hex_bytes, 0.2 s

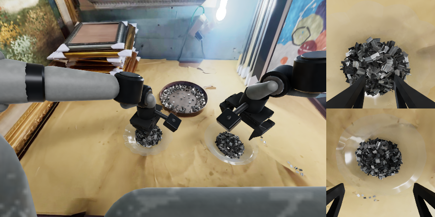R 234 393 303, 0 100 -1, -57 1 82, 89. L -49 463 338, 0 100 -2, -43 -2 -90, 37. Base. Camera 511, 0 72 69, 100 -1 0

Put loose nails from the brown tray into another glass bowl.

8008008008008008000028008008008057FD8088E9800800800
